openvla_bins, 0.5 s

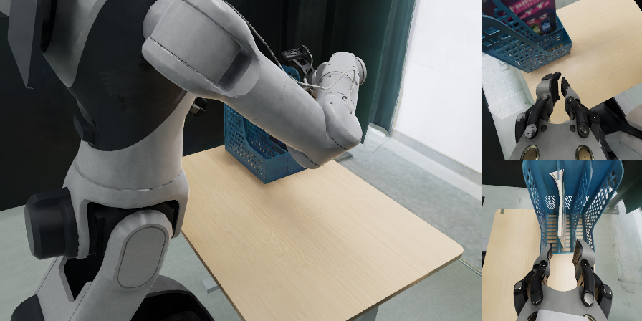R 154 -180 1230, -36 9 93, 88 -30 37, 41. L -115 -145 1233, 76 51 40, 9 52 -85, 0. Camera 762, 0 -85 -52

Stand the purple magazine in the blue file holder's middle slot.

137 138 79 128 127 128 104 128 128 128 128 128 128 0
